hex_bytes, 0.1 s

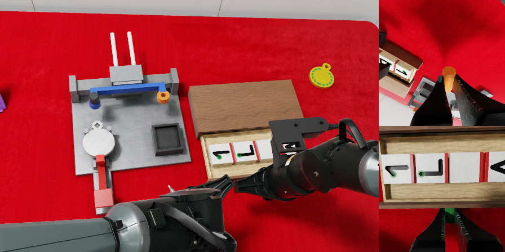R 229 669 256, -5 97 25, 99 1 17, 14. L 75 620 186, 14 92 36, -77 33 -55, 16. Camera 690, 11 87 48, 99 -13 0

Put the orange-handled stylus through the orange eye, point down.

8087FD801800800800FFF7A97C27EF87F828753FFF
